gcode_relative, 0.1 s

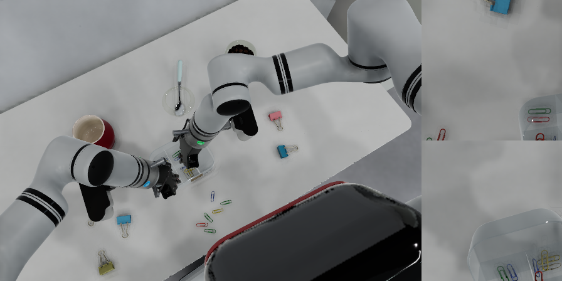R 333 -12 61, 10 29 -95, -94 33 1, 6. L 298 33 62, -8 -33 -94, 97 -24 0, 6. Camera 124 46 806, 27 -18 -95, -55 -83 0

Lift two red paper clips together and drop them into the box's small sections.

T1 G91 G1 X2.8 Y0.8 Z-0.2 A0.0 B0.0 C1.0 S0.0
T2 G91 G1 X1.3 Y0.6 Z-0.5 A0.3 B0.0 C0.3 S0.0
